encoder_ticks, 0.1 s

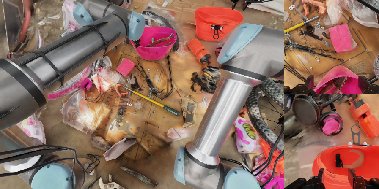R joints 69 -37 29 -82 -90 -12, 816 -475 217, -1 0 -100, 16 99 0, 50. L joints 62 -70 90 -117 -100 21, 613 74 193, 4 -21 -98, 77 63 -10, 87. Camera 84 -6 764, 39 4 -92, 2 -100 -3
2830,1621,2381,1119,1022,1911,50,2754,1249,3070,712,914,2290,87

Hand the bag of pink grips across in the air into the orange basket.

2830,1621,2381,1119,1022,1911,50,2744,1265,3182,654,999,2123,87
